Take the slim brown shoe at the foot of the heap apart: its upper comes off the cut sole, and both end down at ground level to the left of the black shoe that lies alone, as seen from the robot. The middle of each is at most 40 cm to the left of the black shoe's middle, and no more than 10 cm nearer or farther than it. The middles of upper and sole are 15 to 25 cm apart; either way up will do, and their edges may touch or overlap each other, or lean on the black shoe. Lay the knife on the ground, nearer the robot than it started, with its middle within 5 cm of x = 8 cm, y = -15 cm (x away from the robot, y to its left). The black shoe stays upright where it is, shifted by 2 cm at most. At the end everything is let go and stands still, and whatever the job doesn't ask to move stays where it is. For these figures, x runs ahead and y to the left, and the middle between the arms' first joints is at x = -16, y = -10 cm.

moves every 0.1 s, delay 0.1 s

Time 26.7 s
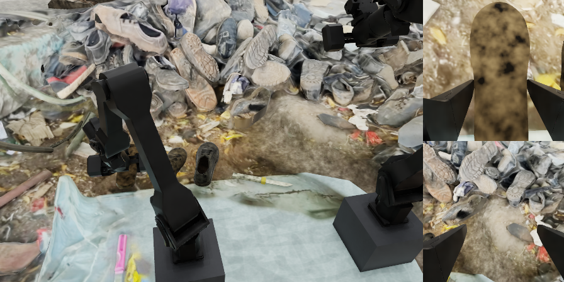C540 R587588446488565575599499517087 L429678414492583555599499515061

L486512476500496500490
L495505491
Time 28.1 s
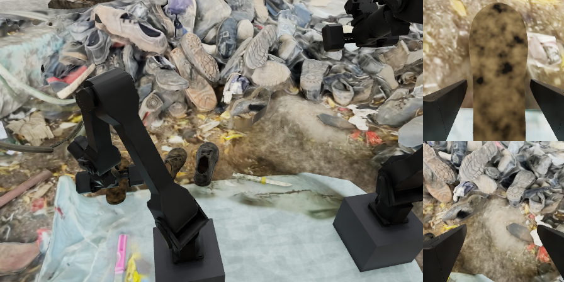C540 R587588446488565575599499517087 L424682406490583555598499519079

hold
L500494500499500499507
L500487500498500499507
L500472498496500499500
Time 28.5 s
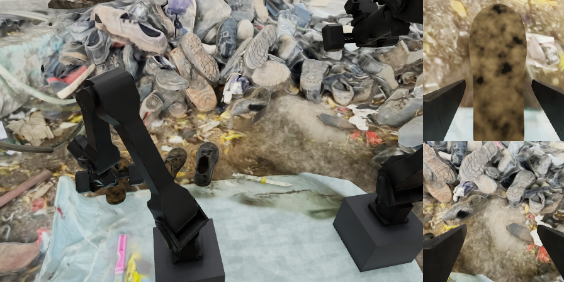C540 R587588446488565575599499517087 L424681406490583554598499519085

L500462496494500499500
L501456494493500499500
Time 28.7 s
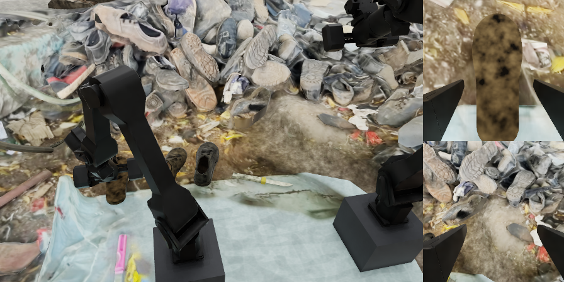C540 R587588446488565575599499517087 L424675405491585552598498520086

L501457492493500499500
L501465494495500500500
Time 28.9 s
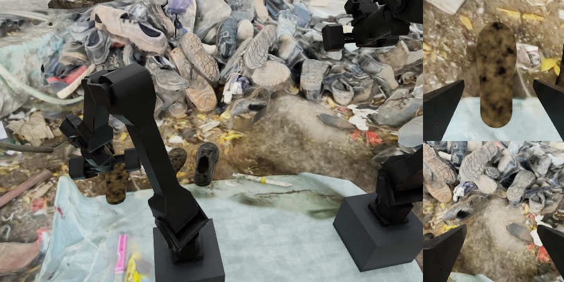C540 R587588446488565575599499517087 L424666404492588547598498520086

L501475494496500500500
L500488497
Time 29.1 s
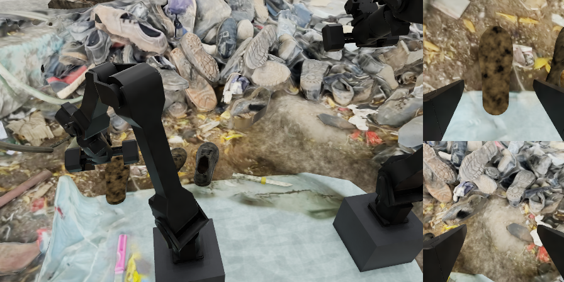C540 R587588446488565575599499517087 L424659403492589544598499520086

L499496499
hold
